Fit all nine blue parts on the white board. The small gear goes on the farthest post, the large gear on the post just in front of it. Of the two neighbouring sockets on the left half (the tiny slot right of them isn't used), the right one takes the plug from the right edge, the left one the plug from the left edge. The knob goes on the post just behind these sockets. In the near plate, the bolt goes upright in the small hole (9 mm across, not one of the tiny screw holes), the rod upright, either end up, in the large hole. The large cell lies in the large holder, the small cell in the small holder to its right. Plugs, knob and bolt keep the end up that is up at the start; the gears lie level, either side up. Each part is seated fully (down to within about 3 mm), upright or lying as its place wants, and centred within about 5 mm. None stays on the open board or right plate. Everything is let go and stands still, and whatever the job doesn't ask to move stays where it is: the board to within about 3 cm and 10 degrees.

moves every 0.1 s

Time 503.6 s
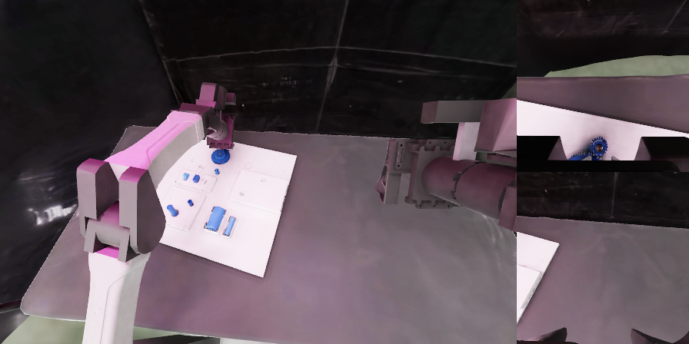C555 R562592303501569572600500499074 L471636370506580560600499491022

L500501510504499499500
L500500509504499500500
L499496508504499500500
L499492508505499500500
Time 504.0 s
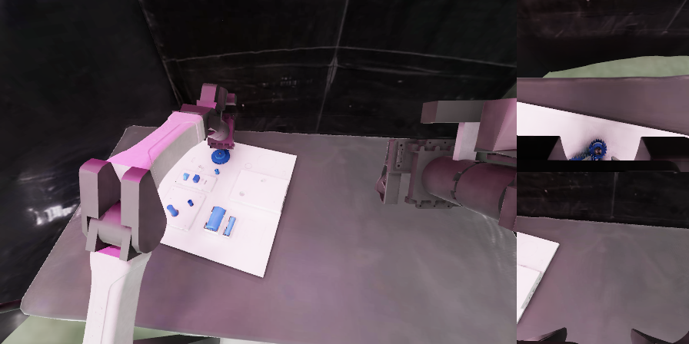C555 R562592303501569572600500499074 L471636370506580560600499491022

L499480507507499499500
L499468507509499499500
L498456504509500499506
L497444501509501499506
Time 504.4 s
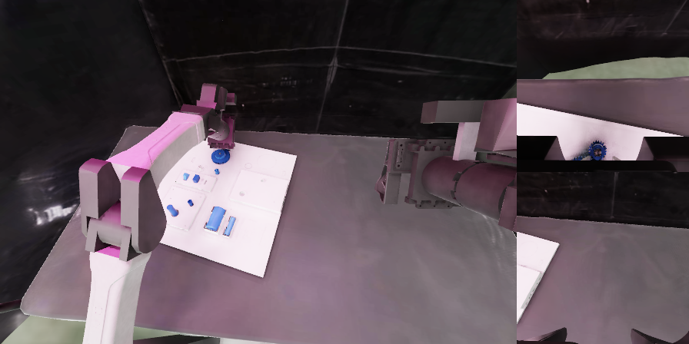C555 R562592303501569572600500499074 L471636371506579561600498491027

L494441489505503501500
L491441477500505502500
L486455463494507504500
L483471452488508506500
